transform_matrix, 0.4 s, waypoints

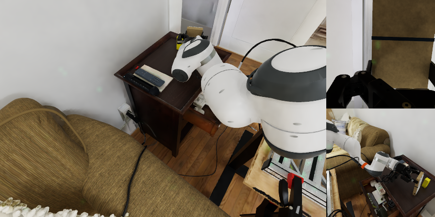R 619 -169 134, 39 -92 -6, 92 39 -2, 80. Camera 235 540 587, 38 -43 -82, -78 -63 -4
matrix: -0.047 0.922 0.385 0.619 0.047 0.387 -0.921 -0.169 -0.998 -0.025 -0.062 0.134; gripper: 0.080

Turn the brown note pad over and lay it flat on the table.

matrix: -0.167 0.939 0.299 0.564 0.453 0.343 -0.823 -0.040 -0.876 -0.002 -0.483 0.067; gripper: 0.040
